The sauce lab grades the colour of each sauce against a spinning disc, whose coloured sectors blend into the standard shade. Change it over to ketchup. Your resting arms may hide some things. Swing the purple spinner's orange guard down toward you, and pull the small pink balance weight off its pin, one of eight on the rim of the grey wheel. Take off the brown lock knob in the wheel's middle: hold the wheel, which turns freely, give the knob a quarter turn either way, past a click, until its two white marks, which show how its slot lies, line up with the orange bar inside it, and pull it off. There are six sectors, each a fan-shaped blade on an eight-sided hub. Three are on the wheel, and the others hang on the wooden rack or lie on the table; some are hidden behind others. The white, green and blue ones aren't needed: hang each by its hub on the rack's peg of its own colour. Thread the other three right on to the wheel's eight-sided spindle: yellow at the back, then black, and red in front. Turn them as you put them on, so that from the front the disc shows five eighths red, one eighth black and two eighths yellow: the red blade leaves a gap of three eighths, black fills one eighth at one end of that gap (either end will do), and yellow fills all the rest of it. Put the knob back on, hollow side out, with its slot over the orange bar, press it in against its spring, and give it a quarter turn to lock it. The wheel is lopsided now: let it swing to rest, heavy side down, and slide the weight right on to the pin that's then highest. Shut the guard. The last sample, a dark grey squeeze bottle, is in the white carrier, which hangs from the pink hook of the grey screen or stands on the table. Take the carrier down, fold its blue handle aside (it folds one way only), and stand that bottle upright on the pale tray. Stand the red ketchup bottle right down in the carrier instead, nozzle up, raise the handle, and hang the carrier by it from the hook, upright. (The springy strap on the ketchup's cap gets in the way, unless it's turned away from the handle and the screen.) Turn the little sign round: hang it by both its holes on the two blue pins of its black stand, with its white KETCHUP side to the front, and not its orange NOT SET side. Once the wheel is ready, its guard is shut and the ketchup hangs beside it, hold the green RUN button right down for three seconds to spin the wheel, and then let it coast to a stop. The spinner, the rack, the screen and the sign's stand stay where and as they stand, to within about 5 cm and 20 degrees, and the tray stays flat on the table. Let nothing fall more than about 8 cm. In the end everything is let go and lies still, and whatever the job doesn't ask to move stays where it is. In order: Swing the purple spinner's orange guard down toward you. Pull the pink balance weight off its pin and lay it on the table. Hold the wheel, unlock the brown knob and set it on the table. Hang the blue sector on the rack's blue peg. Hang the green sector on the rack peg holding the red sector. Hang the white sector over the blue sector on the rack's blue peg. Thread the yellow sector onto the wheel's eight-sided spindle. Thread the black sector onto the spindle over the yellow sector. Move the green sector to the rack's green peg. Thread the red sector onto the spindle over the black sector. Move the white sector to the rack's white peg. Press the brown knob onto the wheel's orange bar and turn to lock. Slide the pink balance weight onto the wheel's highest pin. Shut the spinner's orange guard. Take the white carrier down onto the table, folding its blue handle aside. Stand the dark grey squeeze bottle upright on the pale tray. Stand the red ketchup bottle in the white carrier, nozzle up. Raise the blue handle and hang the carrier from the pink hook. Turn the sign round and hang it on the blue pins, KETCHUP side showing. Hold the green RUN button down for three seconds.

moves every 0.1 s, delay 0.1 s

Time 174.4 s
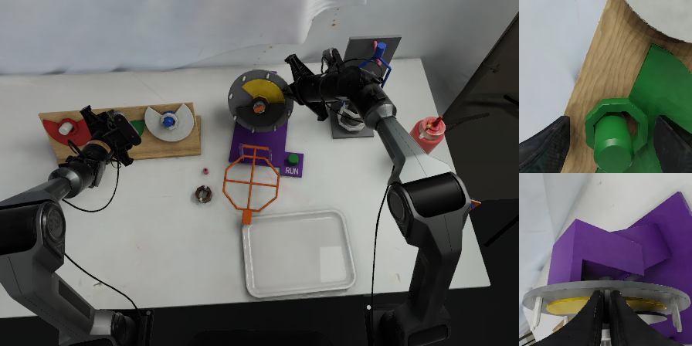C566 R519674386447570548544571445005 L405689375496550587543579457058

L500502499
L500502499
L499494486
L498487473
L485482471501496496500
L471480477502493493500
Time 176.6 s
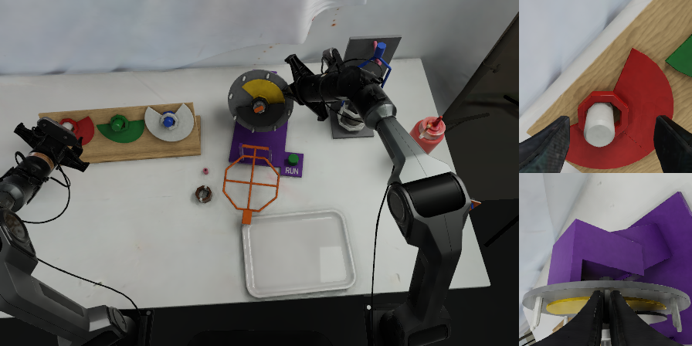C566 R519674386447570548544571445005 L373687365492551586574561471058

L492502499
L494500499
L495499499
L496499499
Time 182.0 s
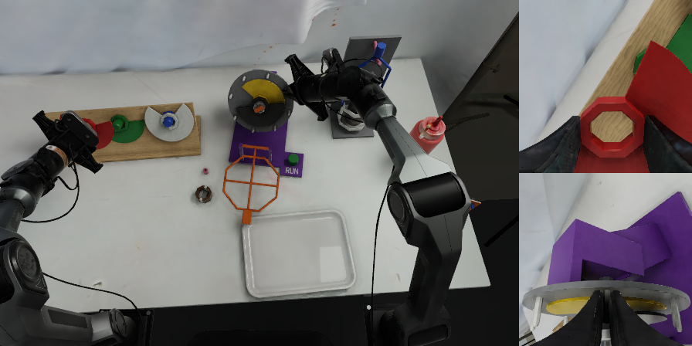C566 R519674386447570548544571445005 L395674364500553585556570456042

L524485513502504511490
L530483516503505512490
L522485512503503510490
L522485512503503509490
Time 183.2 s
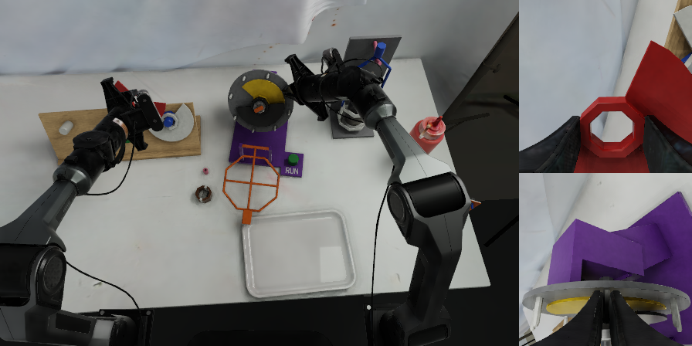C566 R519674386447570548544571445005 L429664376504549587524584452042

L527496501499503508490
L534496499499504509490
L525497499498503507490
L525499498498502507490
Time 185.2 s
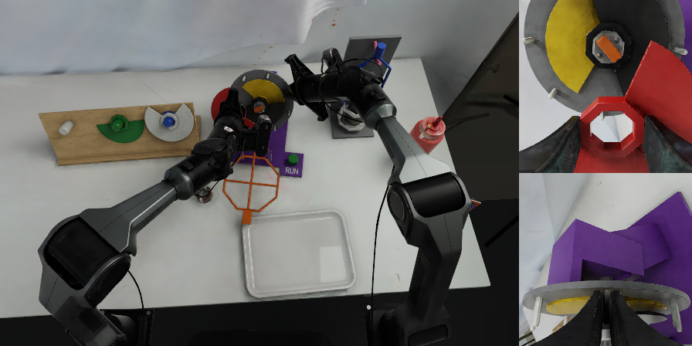C566 R519674386447570548544571445005 L490669368513554583480583448042

L517502505504501504490
L515503507504500504490
L514502506504500504490
L511500505504500503490
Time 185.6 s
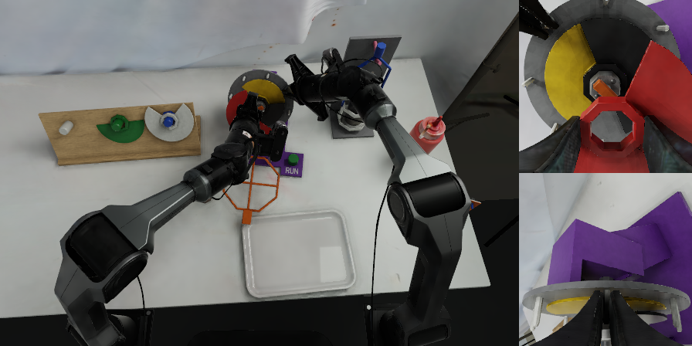C566 R519674386447570548544571445005 L496671369513553584477584450042

L507498505504500502490
L503497505503499502490
L499497508503499502490
L497497510503498502490
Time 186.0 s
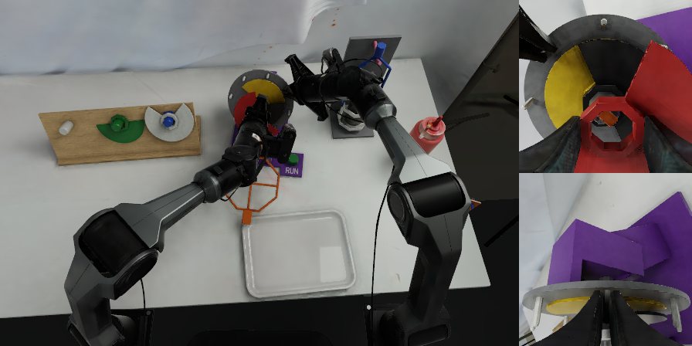C566 R519674386447570548544571445005 L499672370514552584476584452042

L495498511502498502490
L494498511502498501490
L494498510502498501490
L493497509
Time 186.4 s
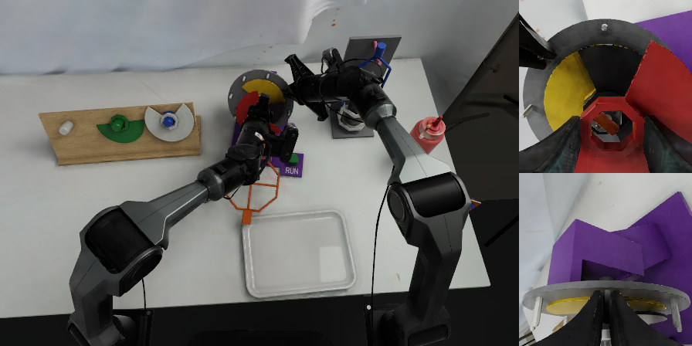C566 R519674386447570548544571445005 L500673371514552584475584452042

L493496508502498501490
L493495507502498501490
L493494506502498501490
L493494506502498501490
L493495506
L494495505
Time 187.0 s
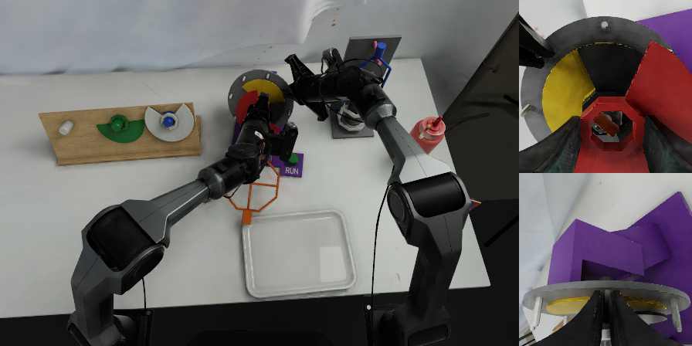C566 R519674386447570548544571445005 L500673372514552584476584452042

L496497503
L497498502
L498498501
hold
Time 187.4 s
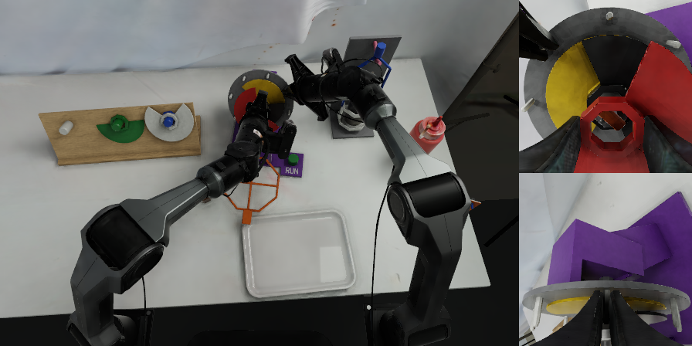C566 R519674386447570548544571445005 L499673373512551585475585453042

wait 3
L500502500
L499504500500501499490
L500504502
L500506502
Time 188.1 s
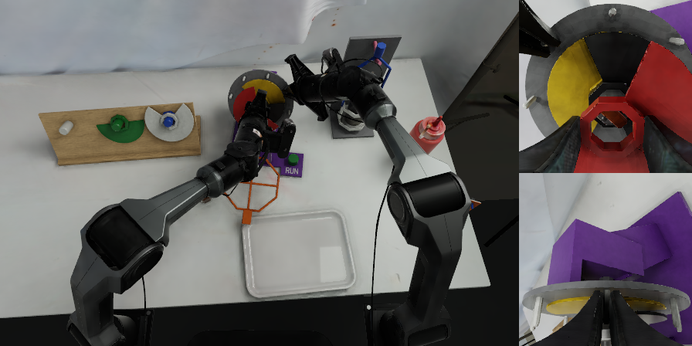C566 R519674386447570548544571445005 L498672374512550586476585453042

L501507503
L503508504
L504509505
L504507506
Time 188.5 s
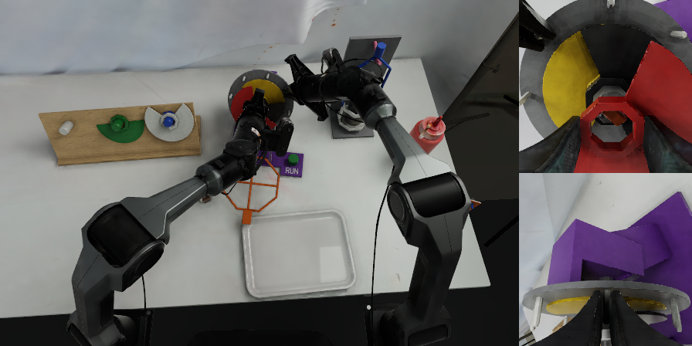C566 R519674386447570548544571445005 L497674375511551586476585453042

L504507507
L504508507
L503509507
L503508507
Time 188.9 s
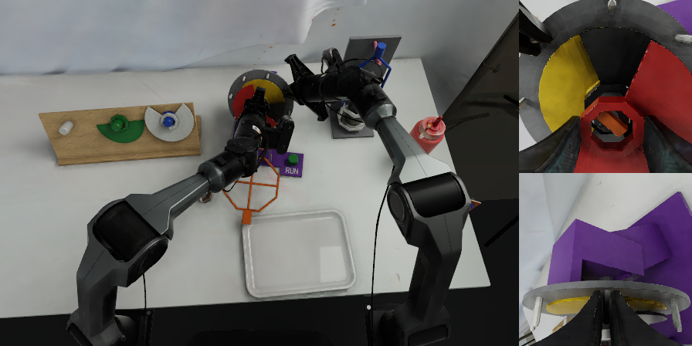C566 R519674386447570548544571445005 L498675377512550586477585453042

L502508507
L503509509
L500509507
L500506504
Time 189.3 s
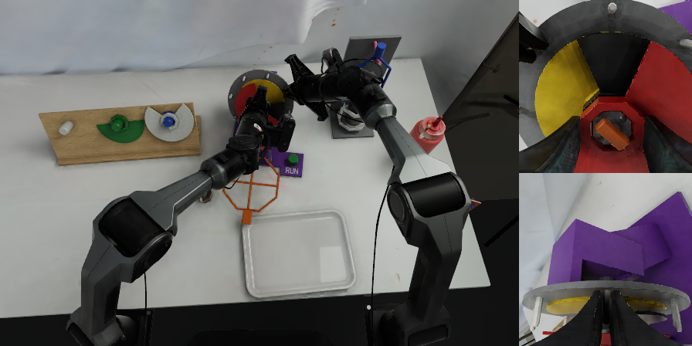C566 R519674386447570548544571445005 L499677379513550585476585453042

L500504501
L500504500
L501504500
L500504500
L500504501
L500504501
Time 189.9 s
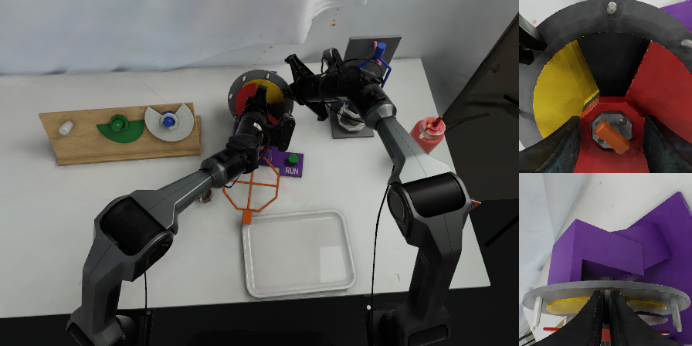C566 R519674386447570548544571445005 L499677379513550585476585453042

L499503501
L499503500
L499503500
L499503500
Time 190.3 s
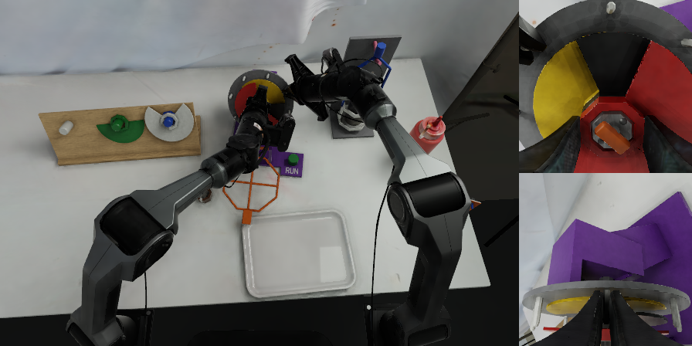C566 R519674386447570548544571445005 L499677379513550585475585454042

L499503500
L499503501
L499502500
L499503500
L499502500
L500502500
L499502500
L499502500
L500502500
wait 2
L500502502
L500503503
L500503503500500500519
L500503503500500500519
L500501501500500501514
L499504499
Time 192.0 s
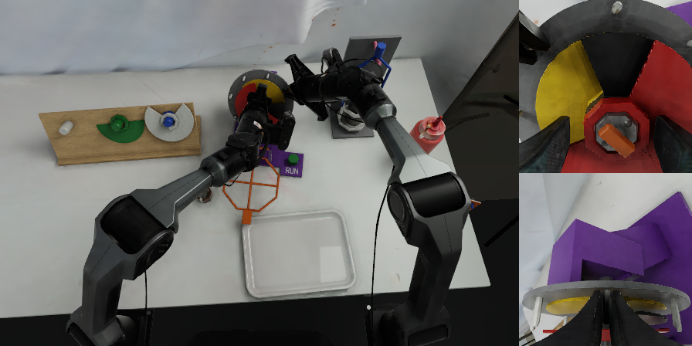C566 R519674386447570548544571445005 L499676380514550586477586454059

L499504499
L499504499
L499504499
L499500493
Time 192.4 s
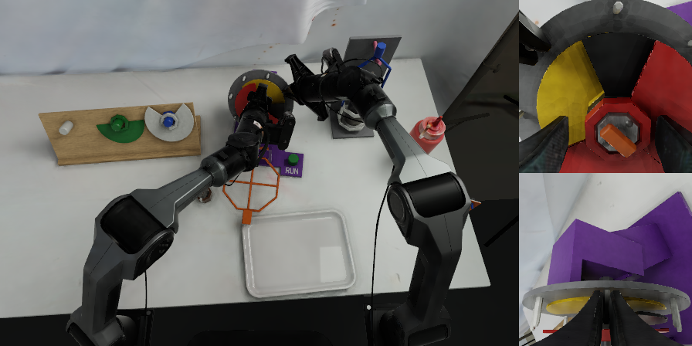C566 R519674386447570548544571445005 L499676380514550586476585454059

L500496487
L489495478494499499500
L480489470490498496500
L482484474492498495500
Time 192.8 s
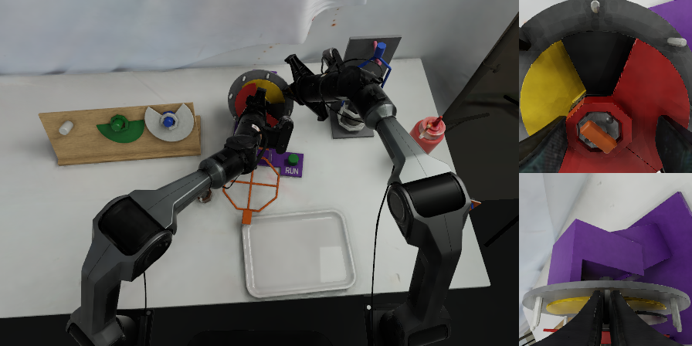C566 R519674386447570548544571445005 L497677377514554583476583449060

L481488477489498493500
L483488479487499490500
L486478478488501485500
L492469479490502480500
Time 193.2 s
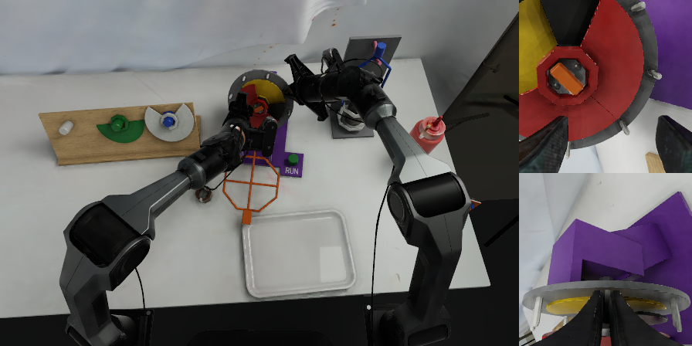C566 R519674386447570548544571445005 L486679371514567573485575435060

L493467483496502476500
L492468487499500474500
L483475494504496474500
L476481500508492476500
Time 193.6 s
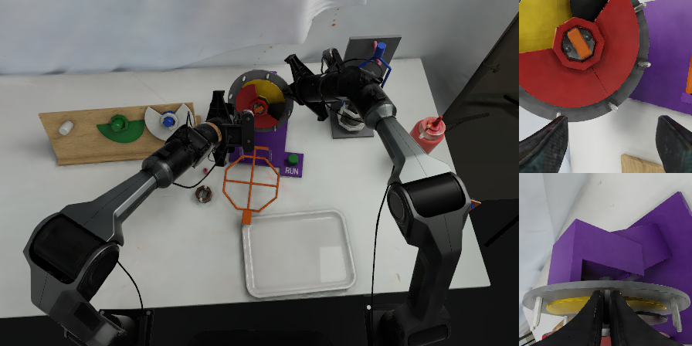C566 R519674386447570548544571445005 L480675368529566569506571430060

L471487504510488482500
L469490506510487487500
L467491505510486492500
L465492503509486496500
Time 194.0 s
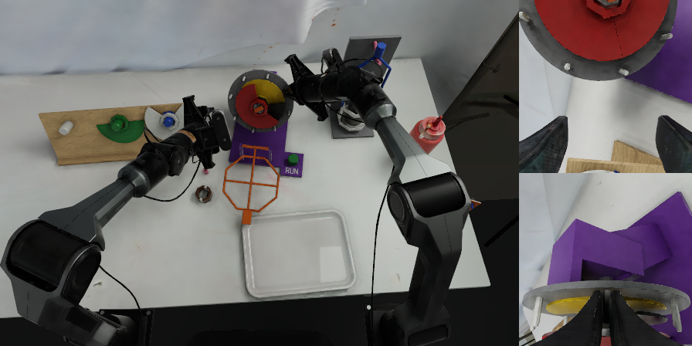C566 R519674386447570548544571445005 L466678369527557577527573437060

L469490502508487497500
L467491500508487500500
L466492498507487500500
L466493497506487502500
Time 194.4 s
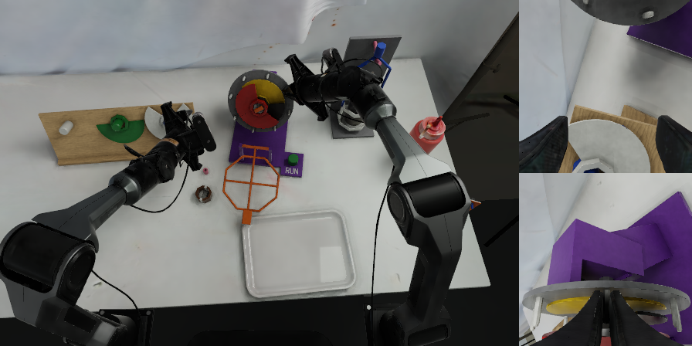C566 R519674386447570548544571445005 L453681368514554583537575445060

L474491497506490501500
L480491499505492501500
L485492501505494501500
L488493502504495501500
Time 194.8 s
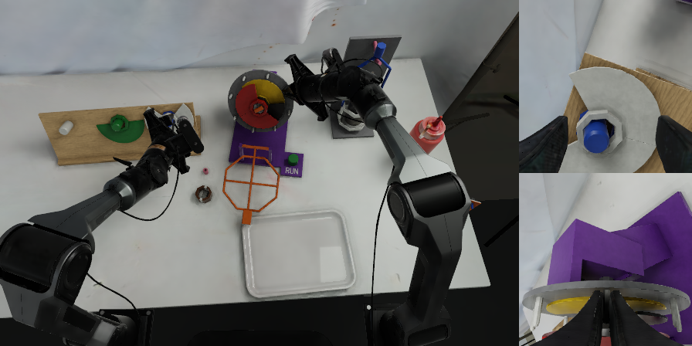C566 R519674386447570548544571445005 L443682368503552585541577451060

L491494502503496501500
L493496501502497501500
L496496500502498501500
L497495500503498501500
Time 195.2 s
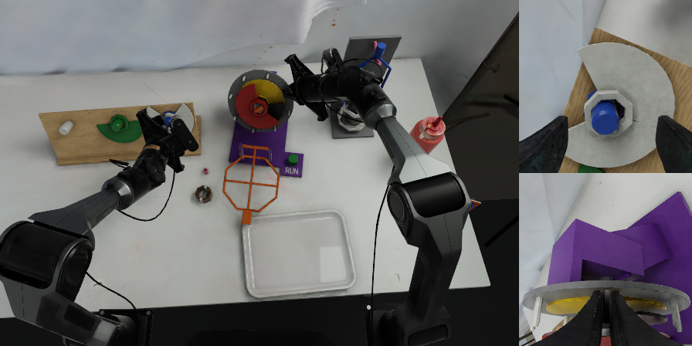C566 R519674386447570548544571445005 L439684368497552585542578454060

L497495500503498501500
L497494501503498501500
L498494501
L501492500
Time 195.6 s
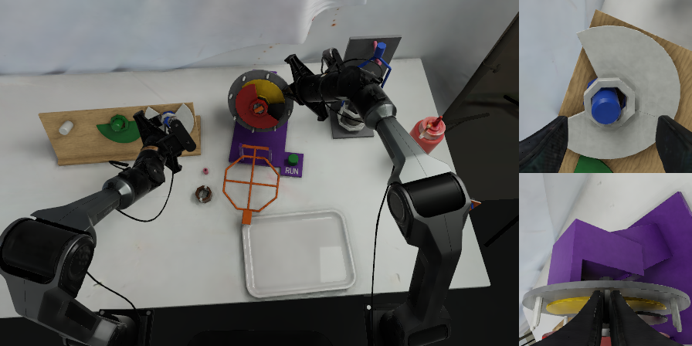C566 R519674386447570548544571445005 L436685368494552585542579455060

L504491499
L506490499
L506490499
L506490499
L506490499
L506490500
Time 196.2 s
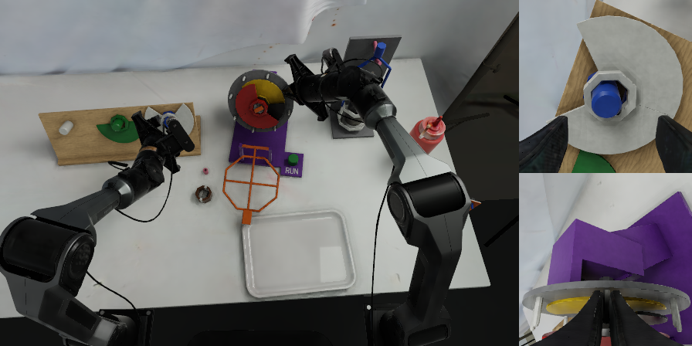C566 R519674386447570548544571445005 L435685368493552585543579456060

L505491500
L505493500
L503496500
L502498500
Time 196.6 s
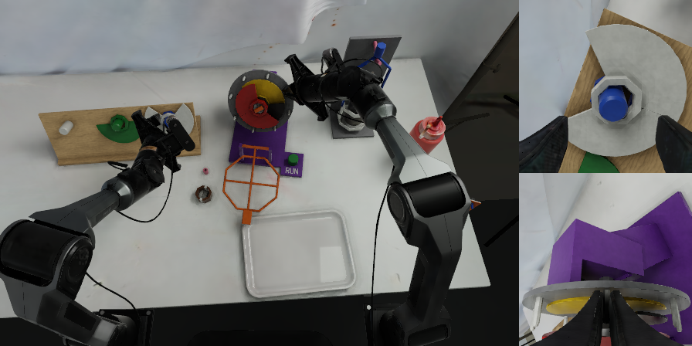C566 R519674386447570548544571445005 L436683368494550586543580457060

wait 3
L502504506500499499500
L504508511
L505510514500498499500
L504510514500498499500
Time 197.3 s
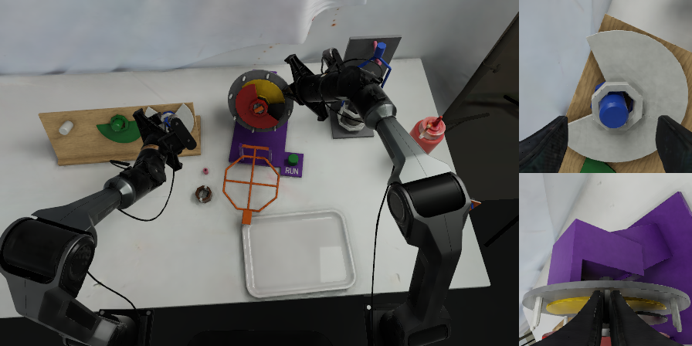C566 R519674386447570548544571445005 L437684370494550586543580457060

L503507510
L500506508
L498506508
L497505507500498499500
